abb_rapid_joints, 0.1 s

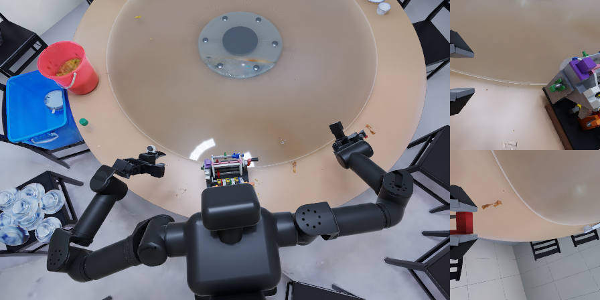R joints -79 -87 111 -96 -68 32 -51, 406 -690 182, 53 -76 -39, -10 -51 86, 30. L joints 46 71 34 -130 -5 2 -53, 354 290 220, 37 -44 -82, -84 22 -50, 41. Camera 10 4 1258, 33 -1 -94, -9 -100 -2
T_ROB_R: MoveAbsJ [-78.6,-87.0,110.9,-95.9,-67.6,31.5,-50.9], vmax, fine, tool0;
T_ROB_R: g_MoveTo 29.7;
T_ROB_L: MoveAbsJ [45.9,70.7,33.8,-130.1,-4.6,1.7,-52.7], vmax, fine, tool0;
T_ROB_L: g_MoveTo 40.6;

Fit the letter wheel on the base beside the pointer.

T_ROB_R: MoveAbsJ [-78.4,-87.7,111.5,-98.6,-60.3,29.2,-48.6], vmax, fine, tool0;
T_ROB_R: g_MoveTo 0.0;
T_ROB_L: g_MoveTo 41.9;
